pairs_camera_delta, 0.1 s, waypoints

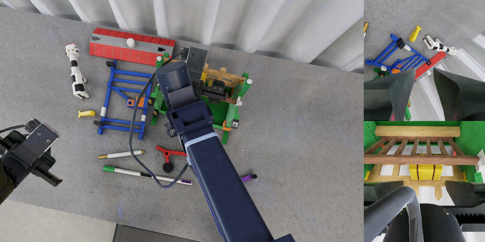R 34 -114 637, 19 -51 84, -97 -25 6, 77. L -318 44 552, 1 -43 91, -67 -67 -31, 26. Camera 768, 1 -21 -98

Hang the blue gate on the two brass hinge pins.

R: position x=+8 y=+5 z=-11 rotation rx=+0.1 ry=-0.7 rz=+0.1 grip=+1 | L: position x=+9 y=-19 z=+22 rotation rx=+0.2 ry=+3.4 rz=-6.0 grip=-1
